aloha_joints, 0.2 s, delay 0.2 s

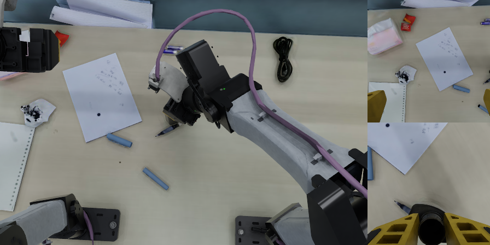R joints 36 89 55 -27 -16 -24, 270 21 106, 22 49 -84, 90 -43 -1, 24. L joints 13 77 96 -83 7 11, 273 271 315, 46 -2 -89, -1 -100 2, 94. Camera 14 -15 796, 29 2 -96, 5 -100 0
[0.222, 1.339, 1.683, -1.457, 0.122, 0.195, 1.00, 0.631, 1.554, 0.965, -0.468, -0.273, -0.422, 0.25]

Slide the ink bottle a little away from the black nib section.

[0.222, 1.339, 1.683, -1.457, 0.122, 0.195, 1.00, 0.572, 1.605, 1.014, -0.466, -0.309, -0.480, 0.00]
